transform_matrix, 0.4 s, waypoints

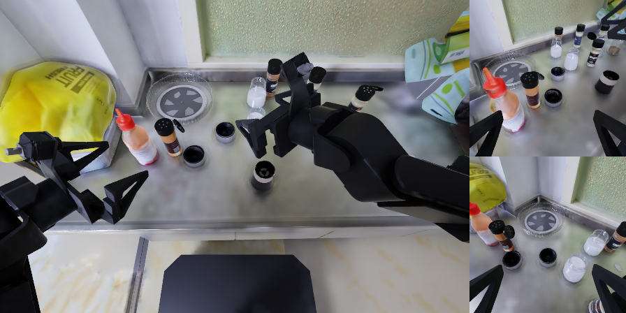R 483 -29 195, 69 59 -42, 65 -76 0, 99. L 390 216 170, 77 -53 -35, -57 -82 -1, 99. Base. Camera 216 25 488, 50 -1 -86, 0 -100 1
right matrix: 0.322 0.648 0.690 0.483 0.270 -0.761 0.590 -0.029 0.908 -0.004 -0.420 0.195; gripper: 0.099
left matrix: 0.281 -0.569 0.773 0.390 -0.201 -0.823 -0.532 0.216 0.938 -0.006 -0.345 0.170; gripper: 0.099
base: 0.000 0.000 0.000

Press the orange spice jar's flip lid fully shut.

right matrix: 0.265 0.580 0.770 0.486 0.284 -0.810 0.512 -0.017 0.922 0.083 -0.379 0.194; gripper: 0.084
left matrix: 0.272 -0.567 0.777 0.391 -0.192 -0.824 -0.534 0.215 0.943 -0.004 -0.333 0.171
base: 0.000 0.000 -0.002
